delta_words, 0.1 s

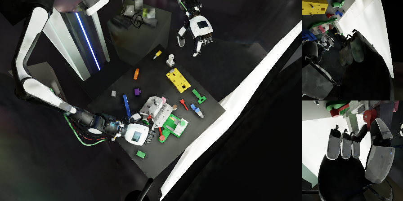R -8 1164 247, 61 20 77, -78 -1 62, 9, tips 38 90 66, 39 55 72, 22 74 5, 36 74 -9, 47 74 -25. L 173 1098 555, -57 46 -68, 67 -22 -71, 61, tips 43 -115 77, 41 -28 81, 28 -73 16, 41 -70 3, 56 -67 -11. Camera 1244, 0 96 27, 100 0 0

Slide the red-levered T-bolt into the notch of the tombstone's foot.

R right 4 away 6 tipaway 1 cw 1 close 9t500500500i500500500 L right 0 tipaway 0 close 2t500499500i500501500
